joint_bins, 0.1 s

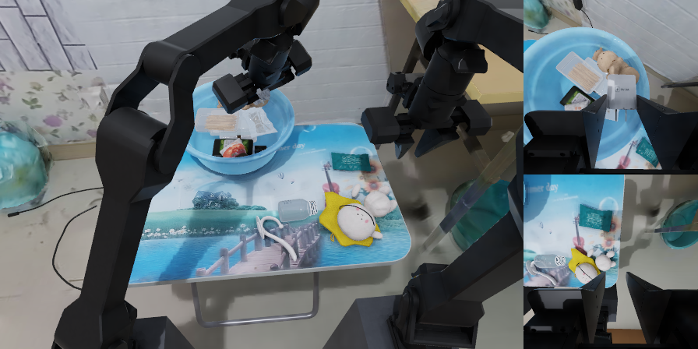R joints -9 90 75 -76 0 -11, 264 -274 143, -1 0 -100, 2 -100 0, 30. L joints -36 130 125 -67 -21 -64, 447 -26 145, 45 11 -89, 48 -87 13, 35. Camera -97 9 578, 61 -4 -79, -8 -100 -1

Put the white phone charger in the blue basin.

128 128 128 128 128 128 90 128 128 128 128 128 129 76
